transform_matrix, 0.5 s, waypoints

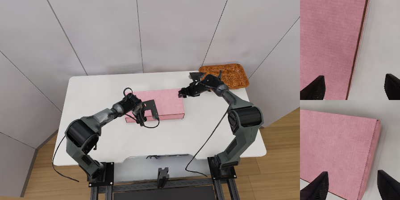R 369 -173 158, 23 42 -88, 27 -90 -36, 60. L 273 78 144, 20 -9 -98, -96 -24 -17, 73. Camera -147 23 1051, 48 0 -88, -4 -100 -2
right matrix: 0.936 0.267 0.230 0.369 0.153 -0.896 0.418 -0.173 0.317 -0.356 -0.879 0.158; gripper: 0.060
left matrix: 0.214 -0.957 0.198 0.273 -0.968 -0.235 -0.091 0.078 0.134 -0.172 -0.976 0.144; gripper: 0.073

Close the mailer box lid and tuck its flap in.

right matrix: 0.921 0.262 0.287 0.382 0.133 -0.906 0.401 -0.182 0.365 -0.331 -0.870 0.162
left matrix: 0.308 -0.909 0.280 0.270 -0.934 -0.345 -0.093 0.115 0.181 -0.233 -0.955 0.149
